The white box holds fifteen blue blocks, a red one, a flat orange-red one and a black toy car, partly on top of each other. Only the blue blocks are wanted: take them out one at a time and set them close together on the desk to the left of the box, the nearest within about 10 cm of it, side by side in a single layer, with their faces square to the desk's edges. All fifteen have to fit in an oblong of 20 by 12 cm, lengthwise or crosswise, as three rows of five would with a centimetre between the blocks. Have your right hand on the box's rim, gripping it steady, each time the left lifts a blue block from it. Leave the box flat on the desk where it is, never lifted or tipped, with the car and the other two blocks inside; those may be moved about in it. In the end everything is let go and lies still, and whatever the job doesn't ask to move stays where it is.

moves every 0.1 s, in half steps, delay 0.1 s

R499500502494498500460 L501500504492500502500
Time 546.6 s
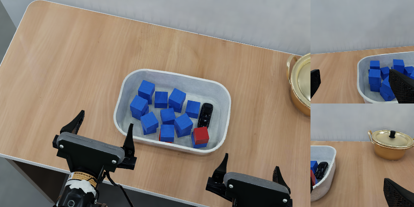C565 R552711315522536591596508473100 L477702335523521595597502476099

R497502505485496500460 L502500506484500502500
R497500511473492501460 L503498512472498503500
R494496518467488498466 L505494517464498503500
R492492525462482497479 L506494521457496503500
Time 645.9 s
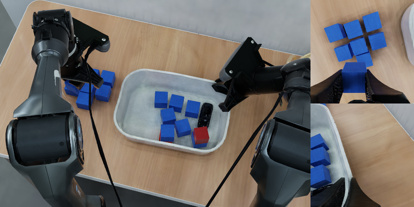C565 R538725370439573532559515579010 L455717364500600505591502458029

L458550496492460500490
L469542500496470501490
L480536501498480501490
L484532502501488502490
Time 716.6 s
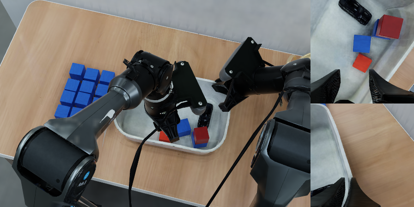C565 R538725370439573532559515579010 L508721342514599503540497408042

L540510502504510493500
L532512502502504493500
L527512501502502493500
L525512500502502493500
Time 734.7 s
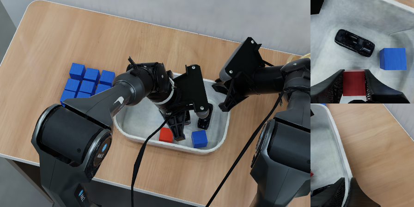C565 R538725370439573532559515579010 L519732349539592506522497402029

L498504494
L497504495
L497504495
L497504495
L498504492
L498504492
L498504494
L497504495
L497504495
L498504492
L498504492
L498504492
L497504495
L497504495
L498502494
L498502494
L498502494
L497502495
L497502497
L499502496
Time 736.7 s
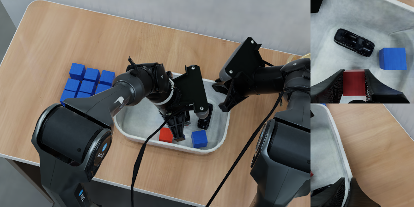C565 R538725370439573532559515579010 L519732348539592506522497402029

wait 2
L499502496
L499502496
L499512496
L498522494
L499520496500500500514
L499512498500500500509
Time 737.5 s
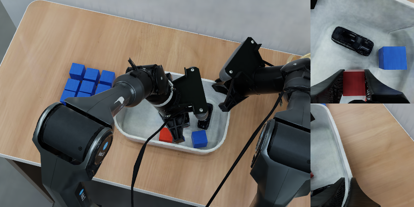C565 R538725370439573532559515579010 L519734348539592505522496403029

L500506500500500500507
L499504498
hold
hold
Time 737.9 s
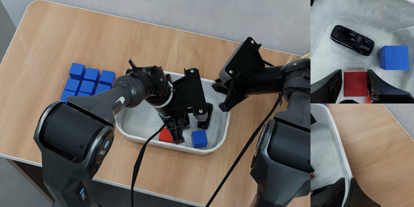C565 R538725370439573532559515579010 L519735348540592506522496403038

L499482498
L499460498500498500500
L497452497494486502500
L498448499492476502500
L497456497486466504500
L498462492485460504500
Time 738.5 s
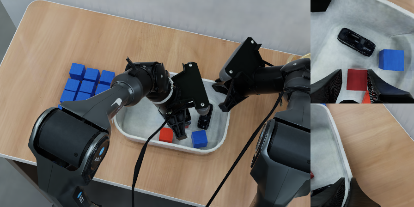C565 R538725370439573532559515579010 L518730348538592507531494405038

L497464490485458504512
L495466489485456504512
L493468489485456504507
L493468487485456504500
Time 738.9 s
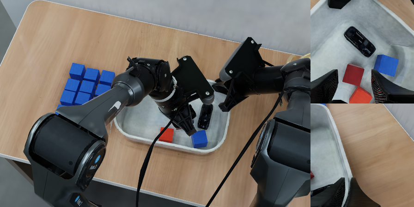C565 R538725370439573532559515579010 L518726347534594507553487416049

L492470486485456504500
L492470484485456506500
L491474482485456506500
L489474482487456505500
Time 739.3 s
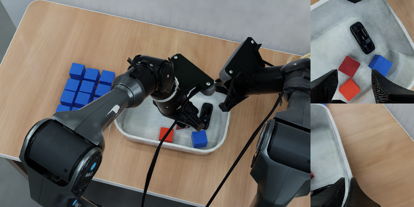C565 R538725370439573532559515579010 L517723345530595506573481434049

L491478480487456505500
L493478479486456504500
L496482478486456504500
L498484478486456504500
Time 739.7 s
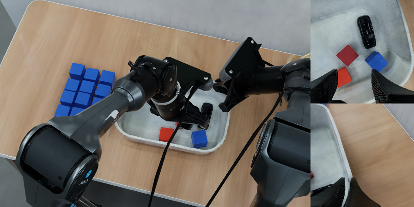C565 R538725370439573532559515579010 L517721342526597504587479456049

L505486480485456506500
L508488482485456506500
L515490486487456505500
L516496490485456506500
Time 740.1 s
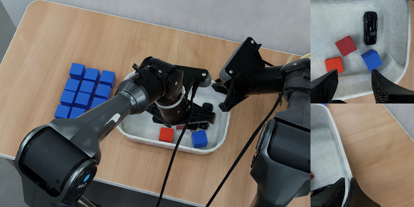C565 R538725370439573532559515579010 L518720339522597502596478481049

L519500493485458506500
L519502495485460506500
L522506496489466505500
L524510498491474506500
